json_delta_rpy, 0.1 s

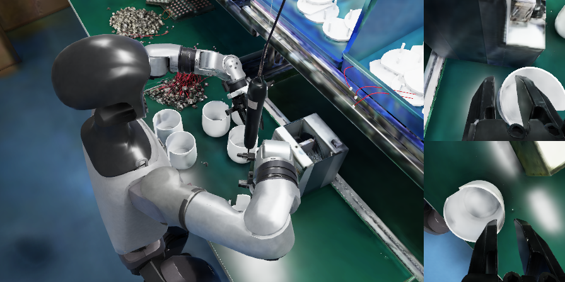R 212 -153 105, 8 11 -99, 82 -58 0, 17. L 328 37 96, 7 -74 -67, -99 -10 1, 20. Camera -65 -434 815, 30 54 -79, 87 -48 0

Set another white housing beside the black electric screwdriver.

{"right": {"grip": 0.22}, "left": {"position": {"x": -0.6, "y": 0.0, "z": -8.6}}}
